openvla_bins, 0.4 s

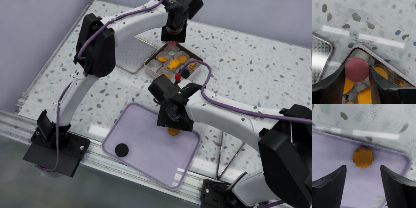R 64 70 708, 8 12 99, 98 18 -10, 57. L 66 -260 831, 3 -20 98, 100 8 -2, 39. Camera 718, 0 -45 -89

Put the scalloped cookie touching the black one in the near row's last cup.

127 137 146 128 128 128 168 128 138 150 128 130 129 0
